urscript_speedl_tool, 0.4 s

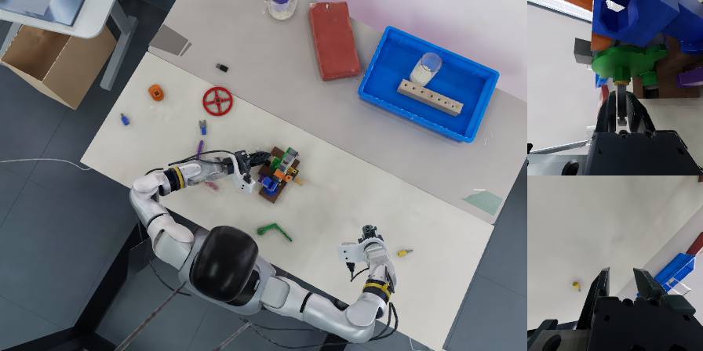R 288 1375 81, 6 89 46, -25 -43 87, 33. L 11 1391 296, 92 27 27, -20 94 -27, 12. Camera 1468, 0 98 17, 100 0 0

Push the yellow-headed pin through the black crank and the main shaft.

speedl(in_tool([-0.067, -0.090, 0.018, 0.43, -0.13, -0.16]), a=5) # right
rq_move(153) # right
speedl(in_tool([0.000, 0.000, 0.000, 0.00, 0.00, 0.00]), a=5) # left
rq_move(255) # left
